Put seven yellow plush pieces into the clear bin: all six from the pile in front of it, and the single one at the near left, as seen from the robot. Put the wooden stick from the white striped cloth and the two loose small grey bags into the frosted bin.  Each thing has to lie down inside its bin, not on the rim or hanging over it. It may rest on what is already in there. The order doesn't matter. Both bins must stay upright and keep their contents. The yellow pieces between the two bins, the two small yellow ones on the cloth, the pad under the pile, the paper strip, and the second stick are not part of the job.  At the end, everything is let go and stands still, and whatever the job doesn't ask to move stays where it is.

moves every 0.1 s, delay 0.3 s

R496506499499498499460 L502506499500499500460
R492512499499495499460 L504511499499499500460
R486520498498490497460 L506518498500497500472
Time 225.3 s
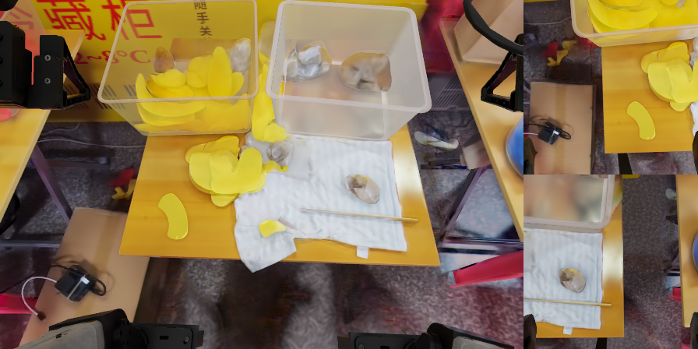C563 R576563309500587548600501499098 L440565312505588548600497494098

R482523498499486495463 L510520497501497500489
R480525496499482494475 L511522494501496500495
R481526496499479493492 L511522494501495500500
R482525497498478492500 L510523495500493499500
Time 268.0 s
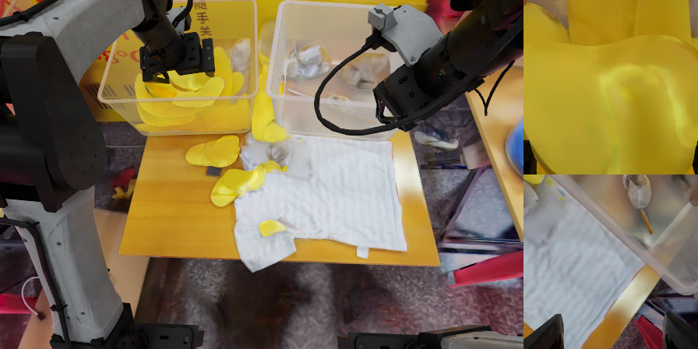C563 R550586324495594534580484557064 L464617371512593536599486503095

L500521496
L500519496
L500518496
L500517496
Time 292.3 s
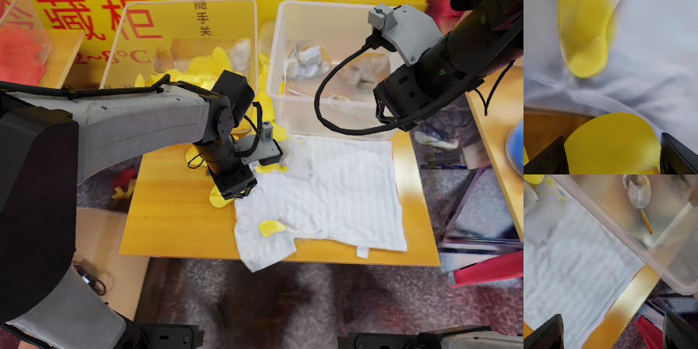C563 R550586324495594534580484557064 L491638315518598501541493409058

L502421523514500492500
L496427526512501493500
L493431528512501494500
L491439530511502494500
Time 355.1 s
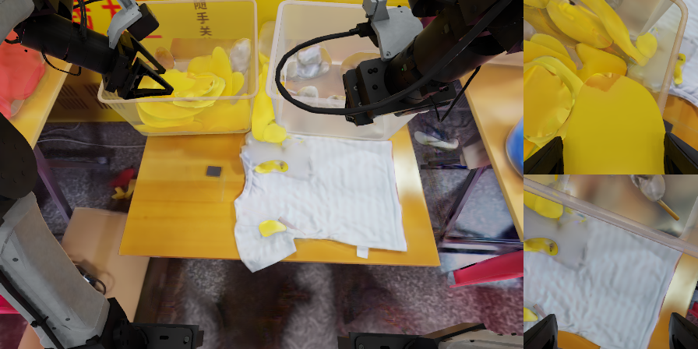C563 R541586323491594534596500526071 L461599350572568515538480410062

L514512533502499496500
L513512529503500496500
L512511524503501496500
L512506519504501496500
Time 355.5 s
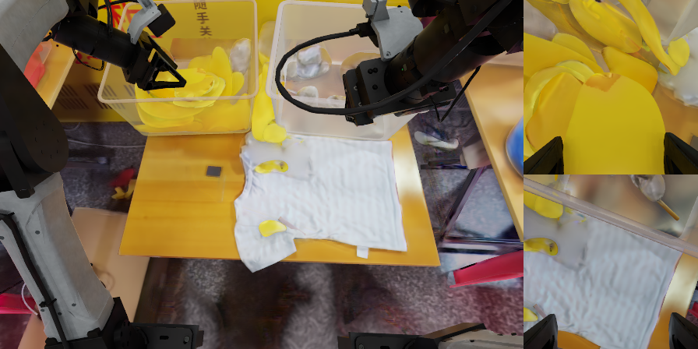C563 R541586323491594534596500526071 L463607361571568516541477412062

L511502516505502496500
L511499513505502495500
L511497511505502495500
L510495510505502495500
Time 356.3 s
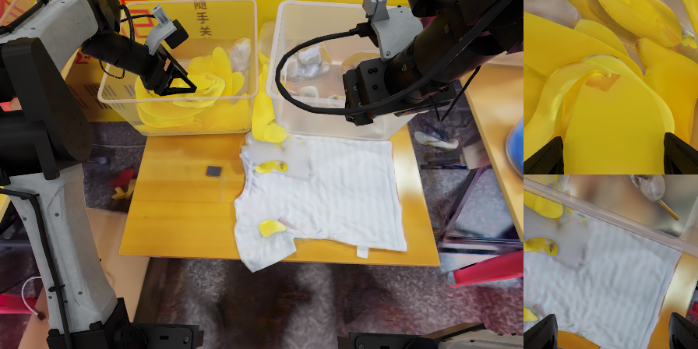C563 R541586323491594534596500526071 L464619370571569516542478412062

L511499502501502495500
L511500501501502495500
L511500501500502495517
L511499500500502495517
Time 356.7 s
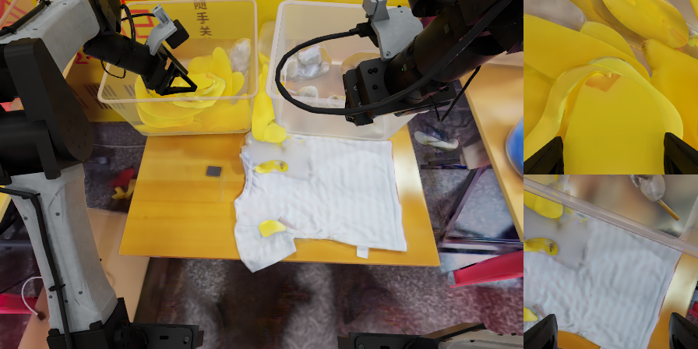C563 R541586323491594534596500526071 L464620371571569518542480412062

L511497500500502495509
L511494500501502495500
L511493500501502495500
L510493500501502495500
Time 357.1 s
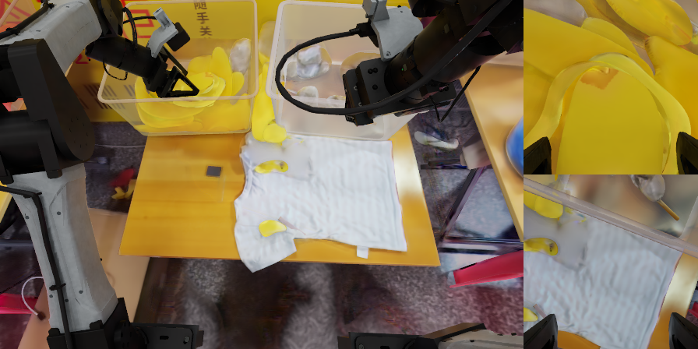C563 R541586323491594534596500526071 L464622371571569518542479412078

L508494501501501496500
L505495501501501497500
L502496501
L501497501
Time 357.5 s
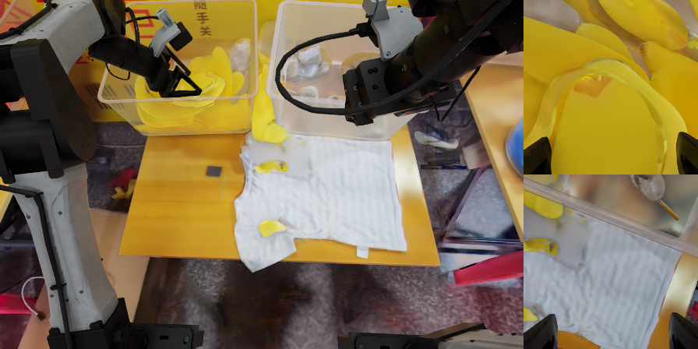C563 R541586323491594534596500526071 L466621371572567517540479411078

L500498501
L499498501
L499499502
L499499502
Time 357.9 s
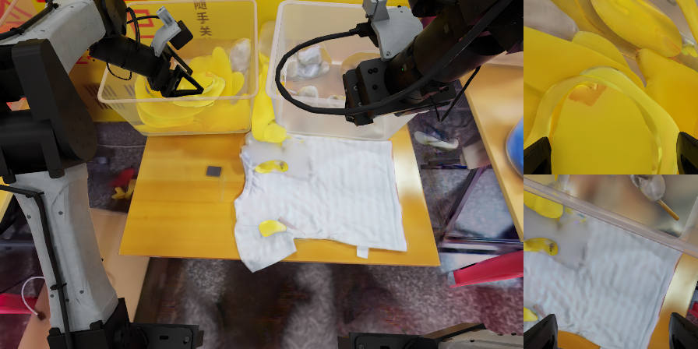C563 R541586323491594534596500526071 L467620371574565516540478411078

L499498501
L499498501
L499498501
L499498501
hold
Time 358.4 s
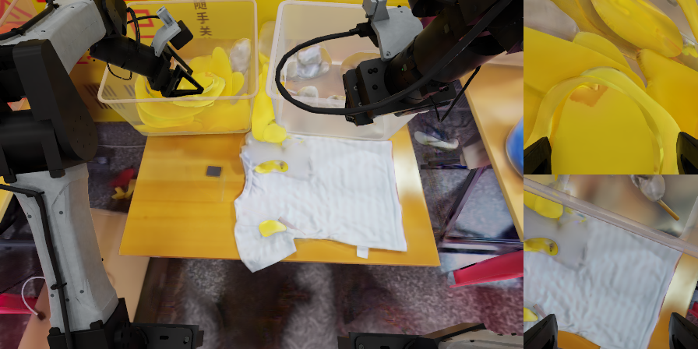C563 R541586323491594534596500526071 L467621371574565517540478411078

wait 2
L499490499500498502500
L499480498500497504500
L498463491500493509500
L497446486501490513500
L495437478502488516500
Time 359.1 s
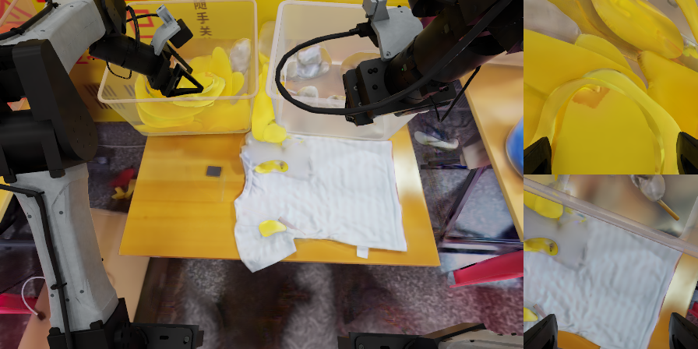C563 R541586323491594534596500526071 L467620371574565517540478411078

L493439472502487518500
L491456467500485518500
L489470465497484518500
L488478463496484518500
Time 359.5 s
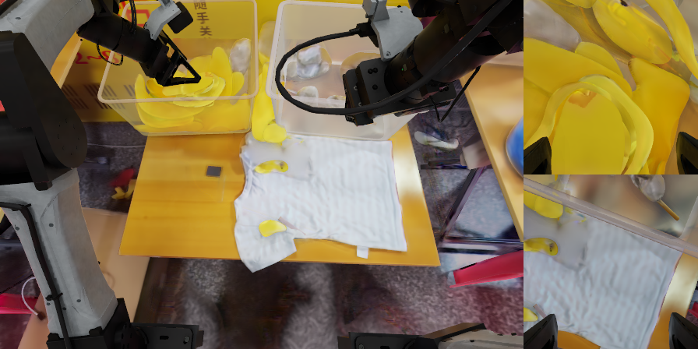C563 R541586323491594534596500526071 L467607368565573522547484413078

L487478464497484519500
L486479461498484519500
L485479460500484518500
L484481459500484518500
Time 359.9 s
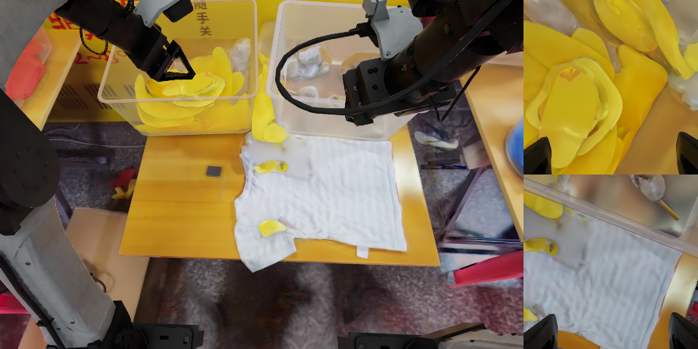C563 R541586323491594534596500526071 L466597358550582527558492419078

L483482459500484517500
L484486461500485516500
L484489464500487514500
L485492469500488512500
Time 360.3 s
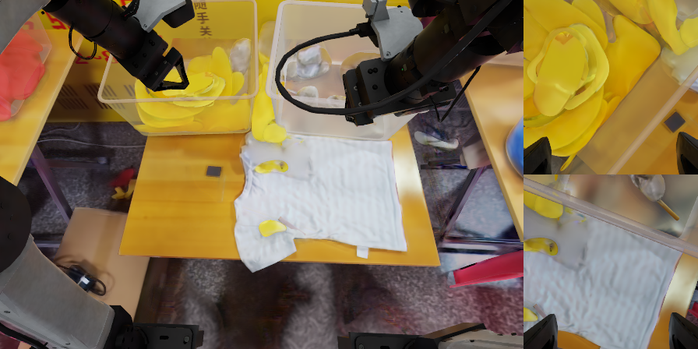C563 R541586323491594534596500526071 L465591347533589531567501426078

L486494473500490510500
L487495477500491508500
L488495479500492507500
L490495482501493506500
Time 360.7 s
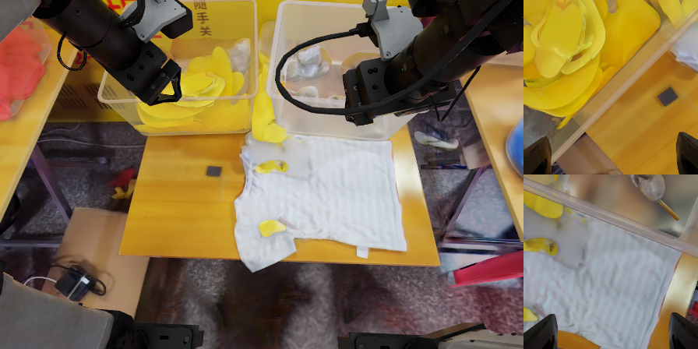C563 R541586323491594534596500526071 L463588337519592533572509431078

L491496483501494505500
L492497483501494505500
L492497483501495504500
L492497484501495504500
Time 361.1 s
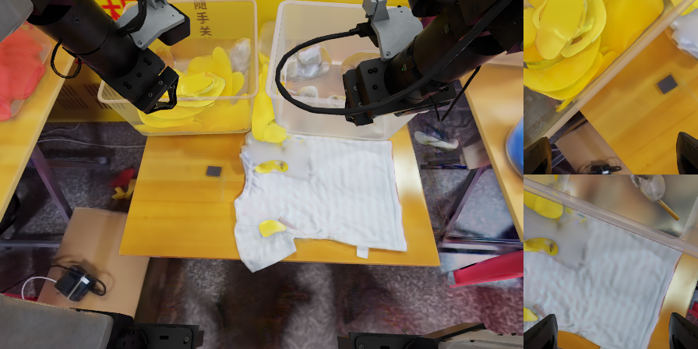C563 R541586323491594534596500526071 L462587333514593533574512434078

L492497485501495504500
L492498488500496504500
L493498490500496503500
L493498491501496503500
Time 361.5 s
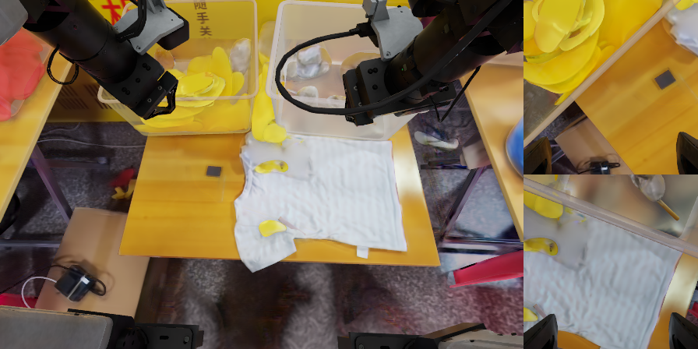C563 R541586323491594534596500526071 L462587331512593534575513435078

L493498492501496503500
L493498492501496503500
L495498494501497502500
L497499496
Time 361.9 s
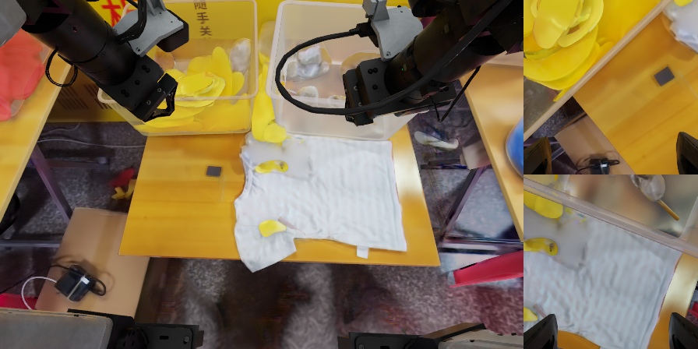C563 R541586323491594534596500526071 L461587330511594533575514436078

L498501498
hold
hold
hold
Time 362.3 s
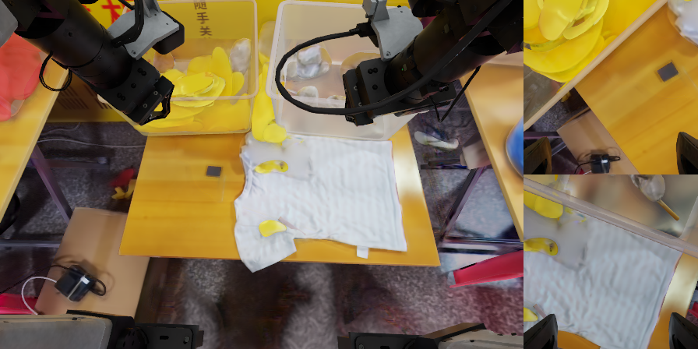C563 R541586323491594534596500526071 L460586328509594534577516438078

hold
hold
hold
hold
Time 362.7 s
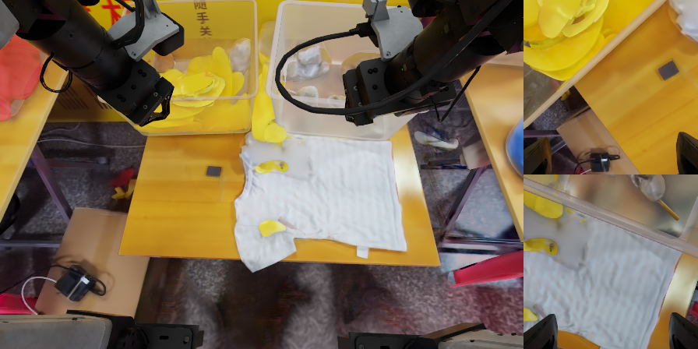C563 R541586323491594534596500526071 L460587328508594534577516438078

hold
hold
hold
hold
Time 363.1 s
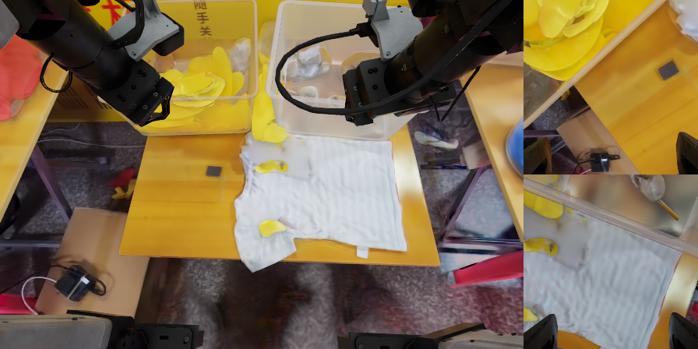C563 R541586323491594534596500526071 L460587328508594534577516438078

hold
hold
hold
hold
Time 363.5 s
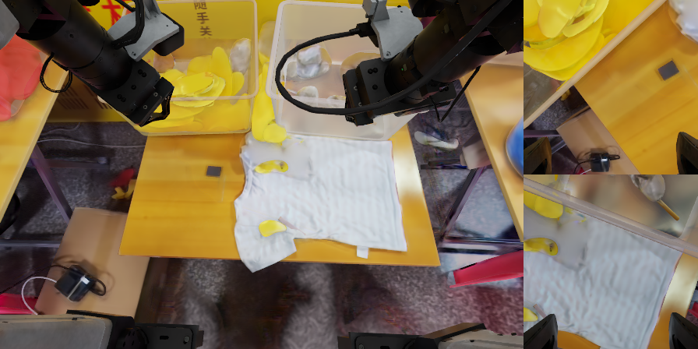C563 R541586323491594534596500526071 L460587328508594534577516438078

done
